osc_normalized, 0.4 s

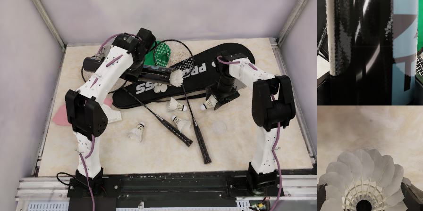R 351 -186 46, -3 1 -100, -88 -48 2, 54. L 417 154 197, 40 38 -83, 91 -26 32, 63. Camera -158 20 953, 48 3 -88, 0 -100 -4

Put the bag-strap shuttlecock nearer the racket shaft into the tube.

[0.030, 0.024, 0.268, 0.058, -0.465, -0.120, -0.13, 0.000, 0.000, 0.000, 0.000, 0.000, 0.000, 0.48]
